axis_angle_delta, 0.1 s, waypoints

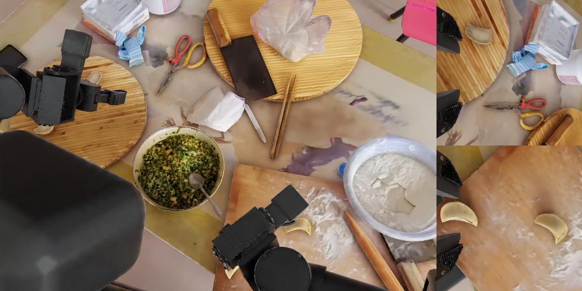R 224 -154 85, 7 -4 -100, -58 -81 0, 49. L 503 257 115, 59 0 -81, -1 -100 -1, 51. Camera 52 -149 995, 40 11 -91, 28 -96 0

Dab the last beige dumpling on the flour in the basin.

right position: 0.2 -0.5 0.3; rotation: 0.00 0.13 -0.99 2.4; gripper: 5.0
left position: -2.2 -2.9 1.2; rotation: -0.47 0.20 0.86 1.3; gripper: 5.2
